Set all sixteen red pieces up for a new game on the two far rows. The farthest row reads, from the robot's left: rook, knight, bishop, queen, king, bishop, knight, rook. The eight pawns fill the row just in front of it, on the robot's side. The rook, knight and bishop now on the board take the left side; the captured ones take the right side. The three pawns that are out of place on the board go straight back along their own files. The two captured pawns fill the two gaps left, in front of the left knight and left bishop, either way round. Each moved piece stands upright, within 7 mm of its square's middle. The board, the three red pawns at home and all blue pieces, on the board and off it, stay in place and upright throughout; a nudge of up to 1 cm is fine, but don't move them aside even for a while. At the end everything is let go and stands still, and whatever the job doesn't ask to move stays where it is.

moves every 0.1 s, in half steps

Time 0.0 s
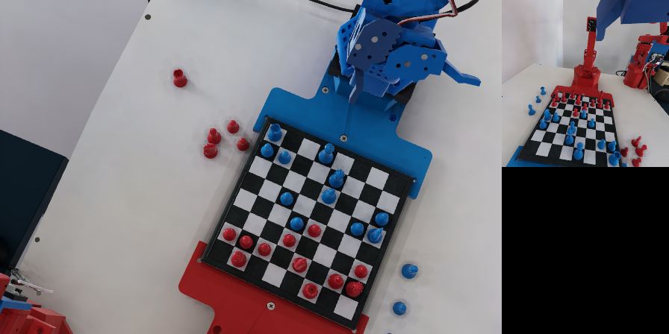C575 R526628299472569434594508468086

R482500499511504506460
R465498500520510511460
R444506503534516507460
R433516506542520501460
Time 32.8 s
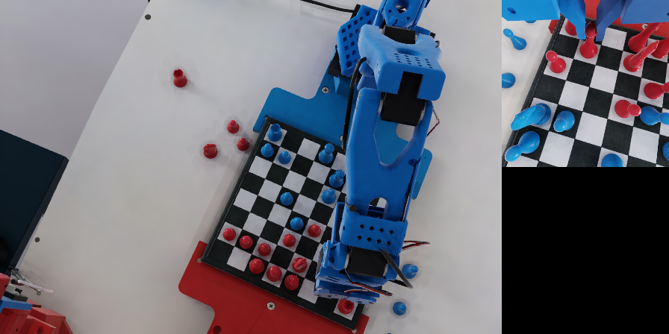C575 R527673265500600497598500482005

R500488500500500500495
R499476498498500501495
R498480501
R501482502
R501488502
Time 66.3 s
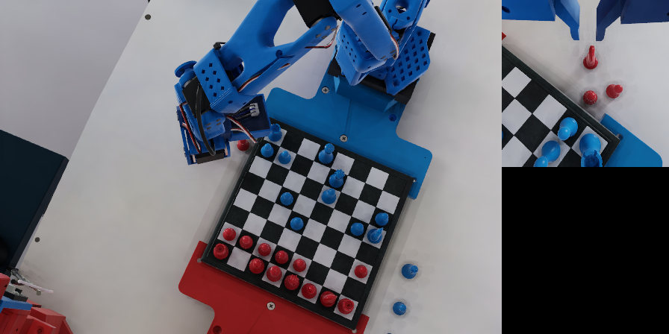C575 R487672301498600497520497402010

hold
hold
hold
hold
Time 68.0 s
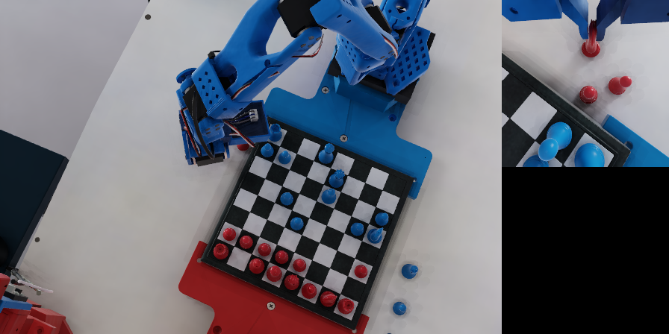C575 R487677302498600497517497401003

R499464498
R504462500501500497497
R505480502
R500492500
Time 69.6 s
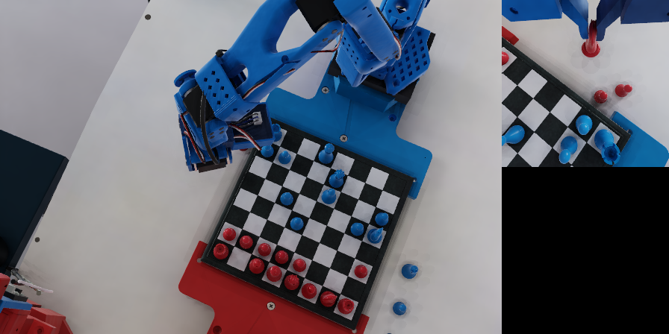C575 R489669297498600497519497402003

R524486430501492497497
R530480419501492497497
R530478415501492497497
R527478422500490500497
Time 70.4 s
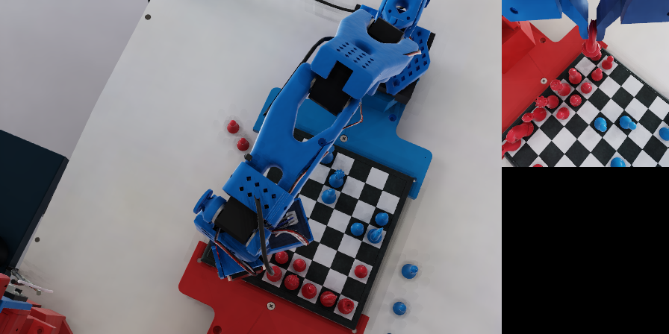C575 R498663270500600498527498404003

R504548489500500500497
R502548499
R503542503
R503530501
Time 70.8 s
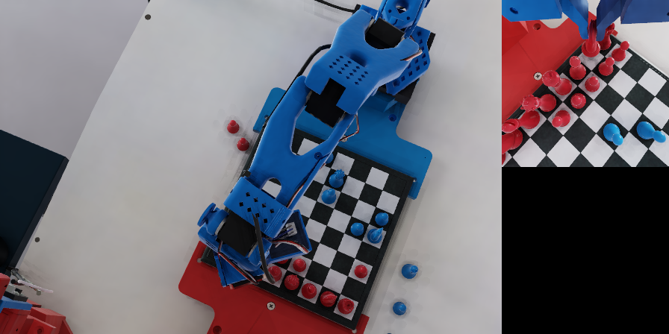C575 R498670269500600497527498404003

R503524501
R502518499500498500497
R502514499
R503510501
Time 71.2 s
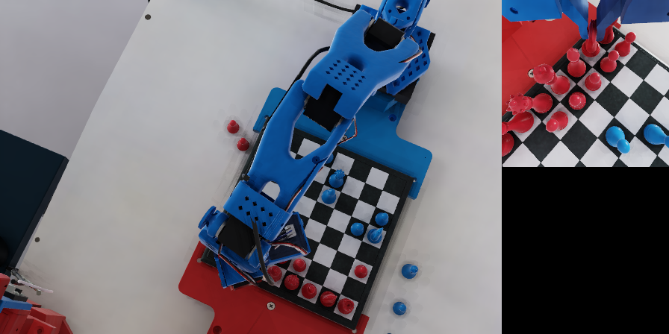C575 R497672269499600497527497404003

R503508501
R503506501
R503506501
R503506501
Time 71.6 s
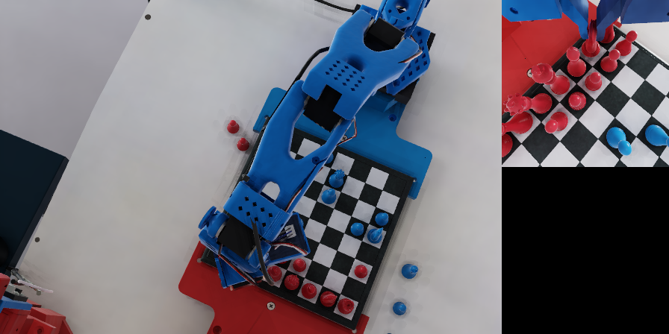C575 R497673269500600497527497404003

R503506501
hold
hold
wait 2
R500500500500500500514
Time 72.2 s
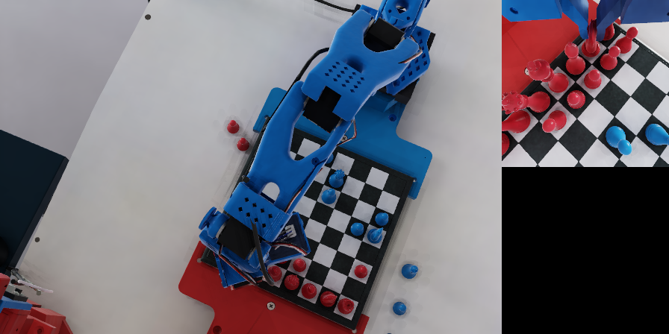C575 R498673269500600498527498404004

R500500500500500500507
hold
hold
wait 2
R499480498496500502500
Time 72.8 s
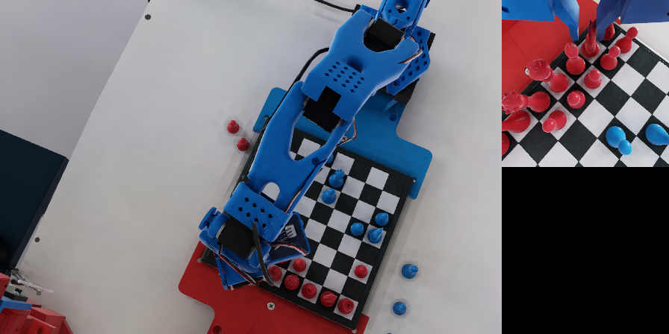C575 R498673269500600498527498404010

R498462495495502504500
R493452510
R487450525
R489468549499500503500
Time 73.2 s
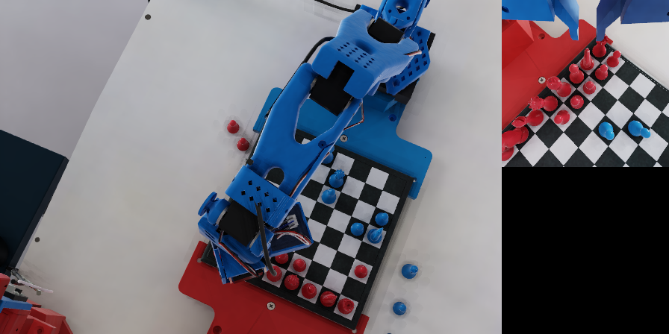C575 R497665271498600495527496404010

R489486568
R493504582501498502500
R492516591501496502500
R495524598504498498500
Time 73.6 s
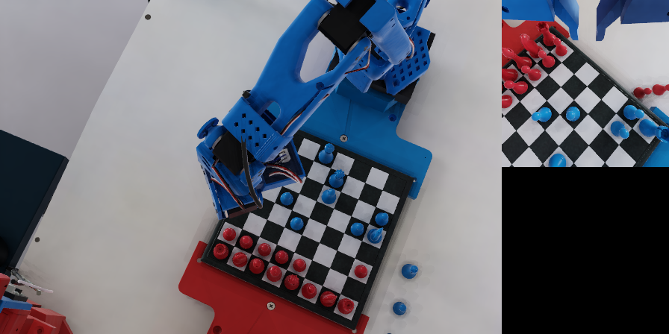C575 R495667288497600496530497405010

R495526598505498498500
R498524589
R502522578503498497500
R501520561
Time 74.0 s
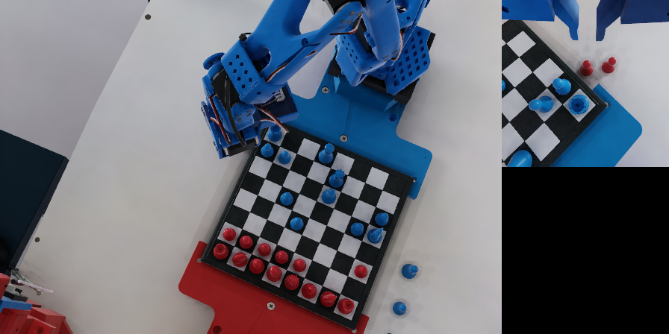C575 R495672305500600498533498406010

R498518549502500495500
R498514529
R498512514500500500500
R501508508
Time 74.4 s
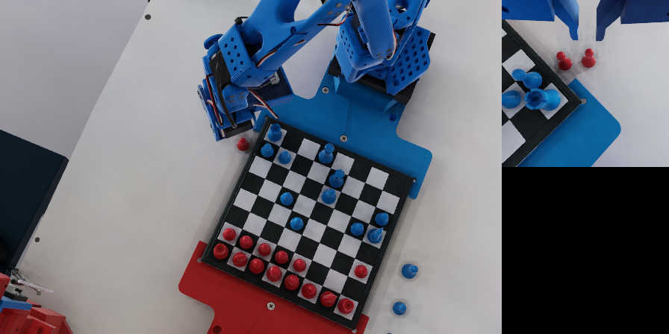C575 R494674309499600498534498406010

R502504505
hold
R502500504
R502500504
R502500504
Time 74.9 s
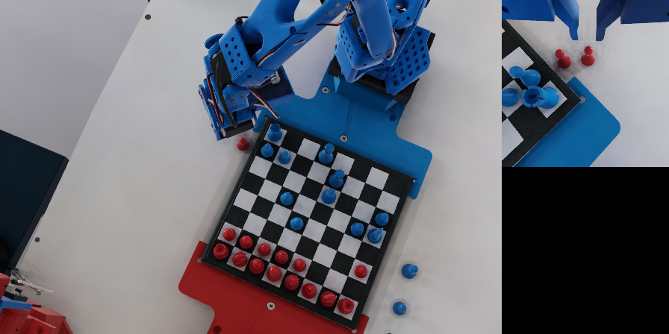C575 R494674310500600498534498406010

hold
hold
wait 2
R501506502
R504512505500498500500
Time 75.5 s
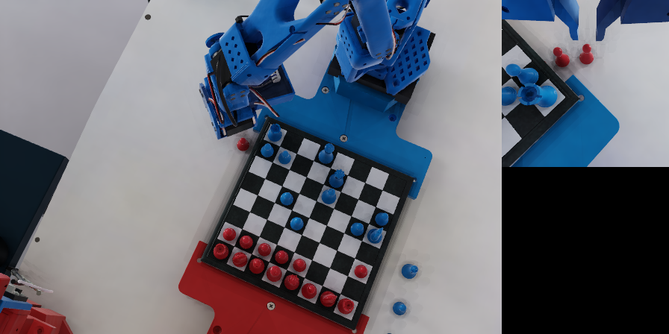C575 R494675310499600498534498406010

R501518502
R497524499
R495516498
R495506498
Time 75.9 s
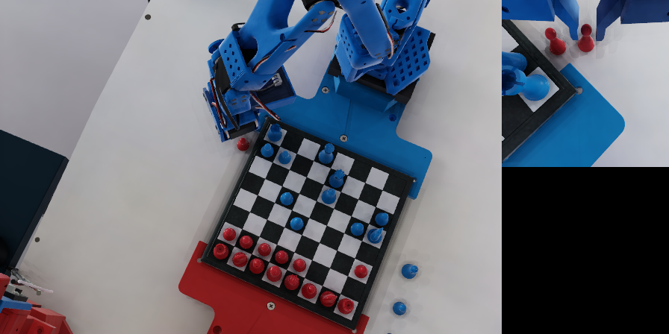C575 R495678311501600498534498406010

R497502499499500503489
R499502498499500503489
R500500500500500500495
hold
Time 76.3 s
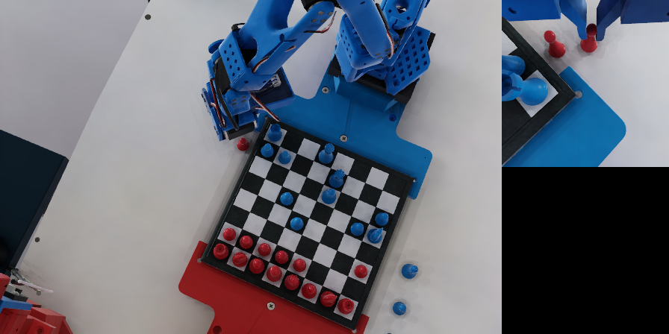C575 R495679310500600498534498406004

R497488499499500503500
R492476497
R497474497
R500478500
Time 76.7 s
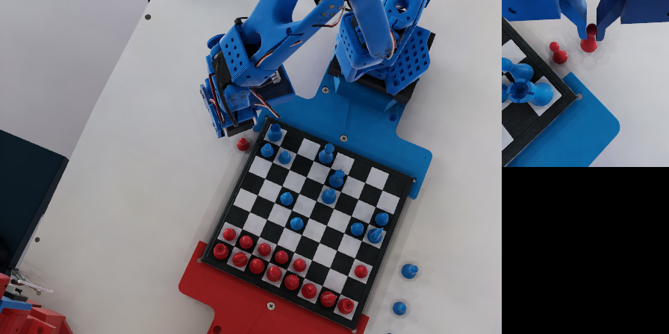C575 R494675310499600497534498406004

R500476500
R502472499501500497496
R500482500
R497494499
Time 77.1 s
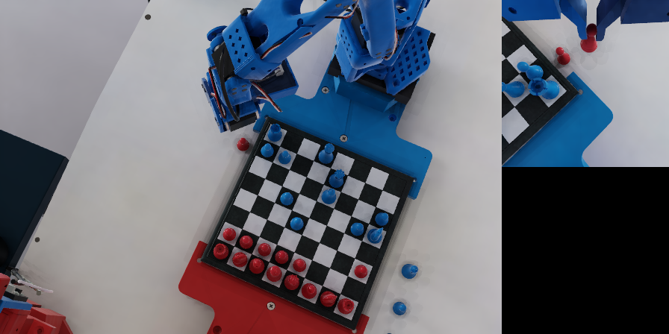C575 R496672311502600499534498406004

R495496498
R497496497
R495496498
R497498497
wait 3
R507492482499496503496
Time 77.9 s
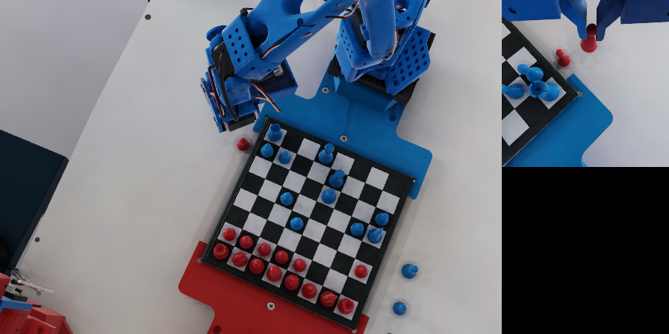C575 R495671310500600498535498406004

R517486464499494503496
R533484442500490500496
R542486427500488500496
R551490416501486497496
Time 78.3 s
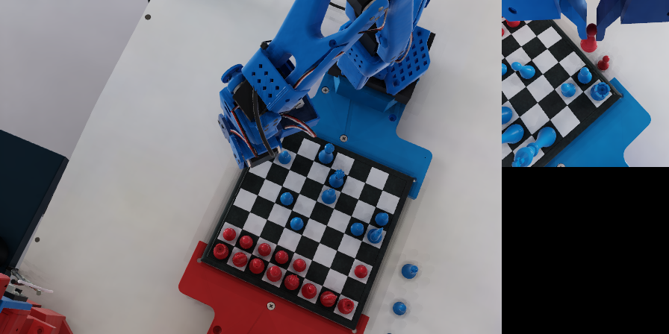C575 R502668297499600497541498409004

R554490410503484497496
R556488410503484497496
R555488412502484499496
R549490424502486499496
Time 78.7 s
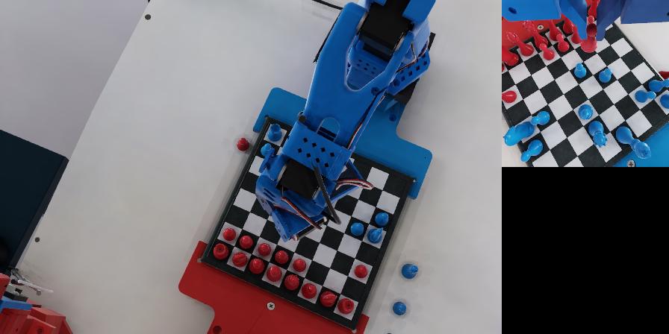C575 R512664278499600497551498414004

R543492435502490499496
R536498447502492499496
R530504454502492499496
R522526471504494498496
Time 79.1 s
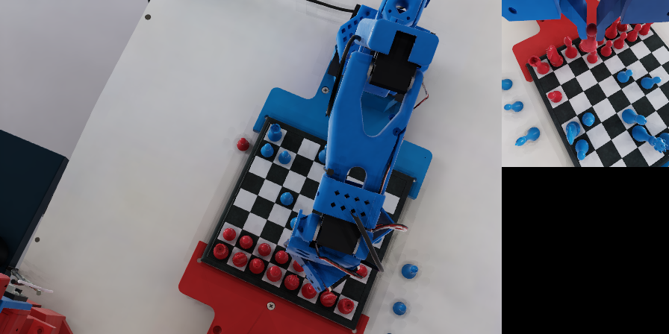C575 R519664268500600497556498417004

R518542481
R511546495
R504538498
R503532501
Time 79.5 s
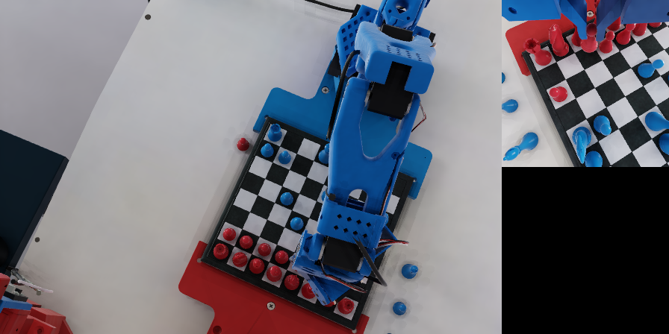C575 R520671266500600498557498418004

R503528503
R503520503
R503514503
R503510503
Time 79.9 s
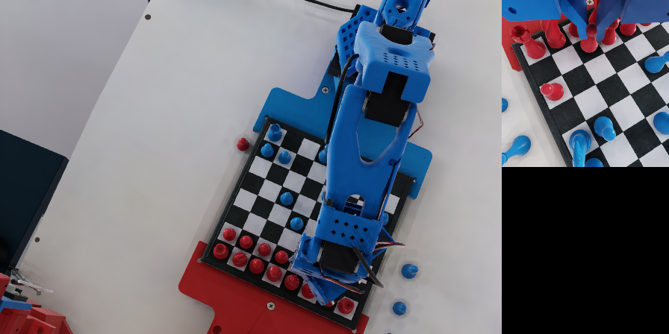C575 R520674266500600499557499418004

R503508503
R503506501
R503506501
R503506501
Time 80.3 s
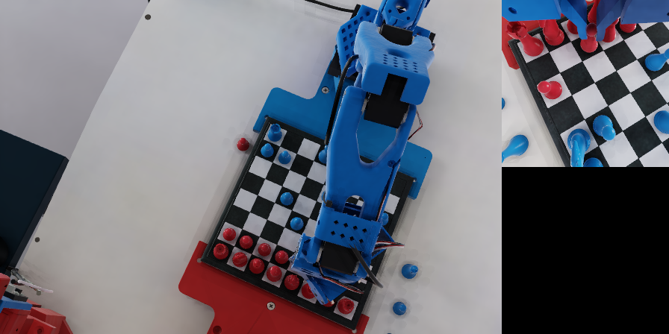C575 R520674266500600500557499418004

hold
hold
hold
hold
R500500500500500500514
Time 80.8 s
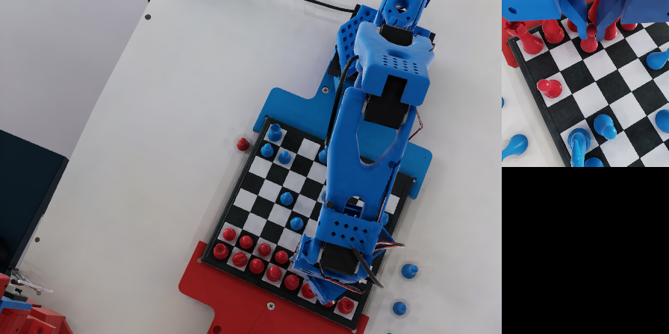C575 R521675266501600500557500418005

R500500500500500500506
hold
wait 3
R500484500
R499466498496500502500
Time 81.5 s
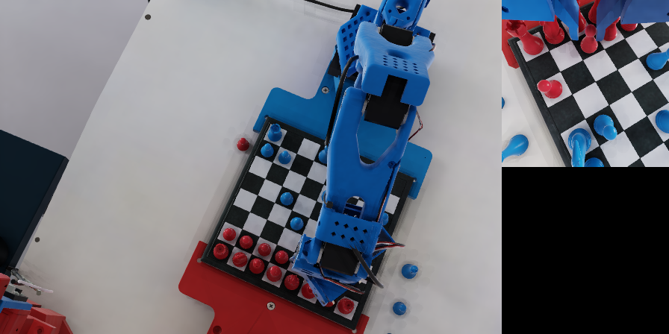C575 R521675266501600500557500418010

R488456507496508502500
R478450519498516501500
R467468545500530500500
R457482561498542501500
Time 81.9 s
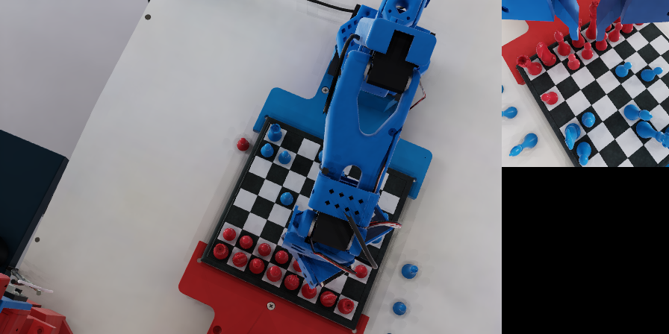C575 R516666271500600497545498411010

R452504578501550497500
R448514586501556497500
R450520594503558497500
R449520597503558497500
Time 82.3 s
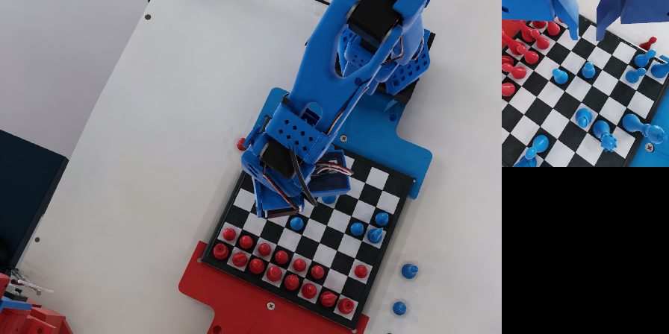C575 R507668286499600498512498401010

R456520587503554497500
R461516576501546497500
R472516560501534497500
R483520551502526495500
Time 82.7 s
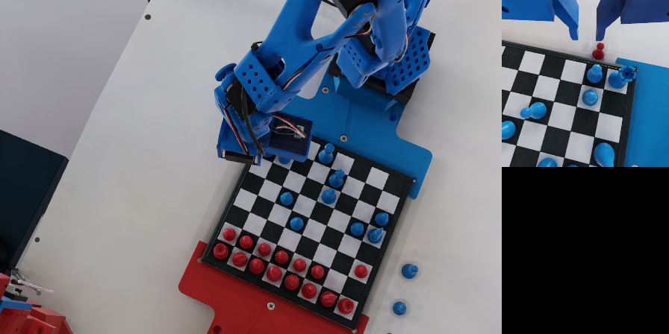C575 R497671302499600498475498403010

R493520529502514495500
R499518513
R501510506
R500504504
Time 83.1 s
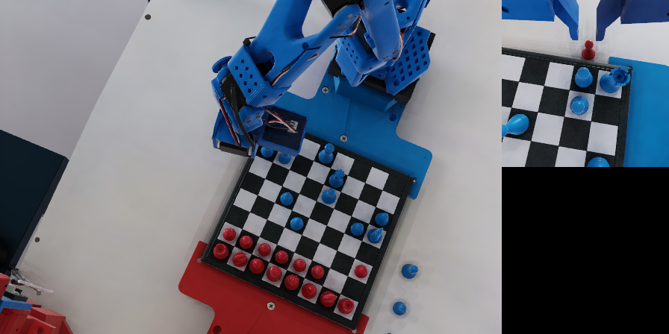C575 R497674304501600499471499404010

hold
R502500504
hold
R502500504
hold
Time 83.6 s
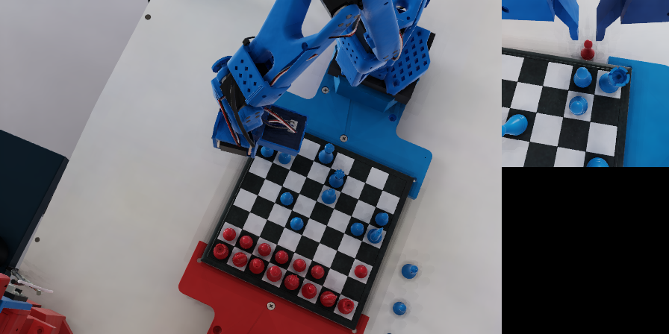C575 R497674305501600499471499404010

hold
hold
R499510503498500501500
R499520503
R503522503
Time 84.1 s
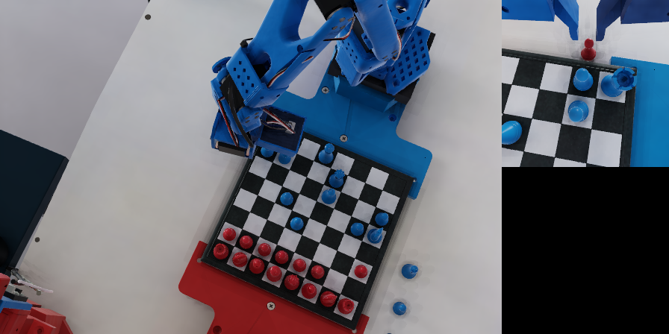C575 R496676305500600498471498404010

R503518501
R503512501
R503508501
R500504500500500500489
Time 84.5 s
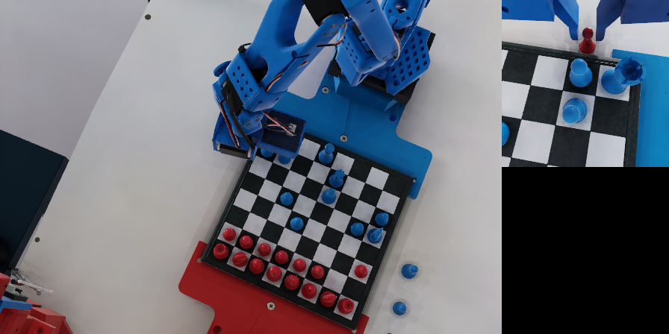C575 R497678305500600498471498404010

R500502500500498500489
R500500500500498500495
hold
R497488499499502503500
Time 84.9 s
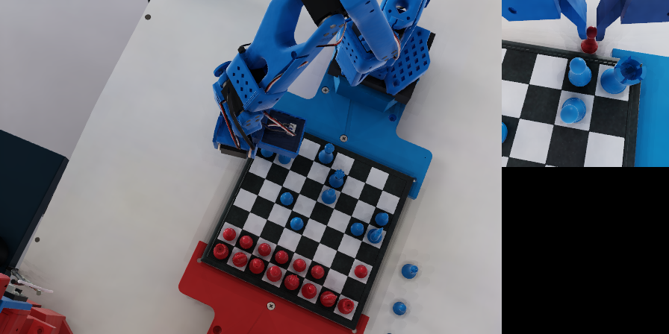C575 R497678305500600498472498404004

R494476496
R497468497
R499466498499500503496
R503460501500500500496
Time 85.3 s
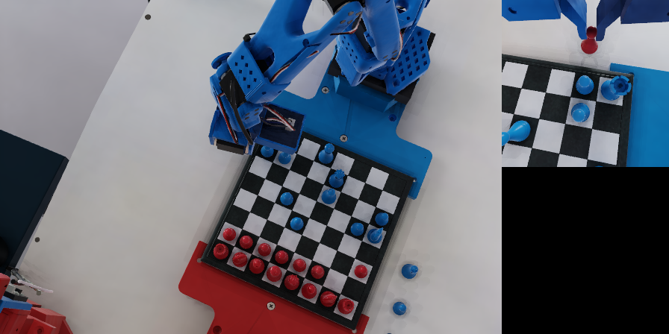C575 R496672305499600497472497404004

R508458503
R504476500
R502494499
hold
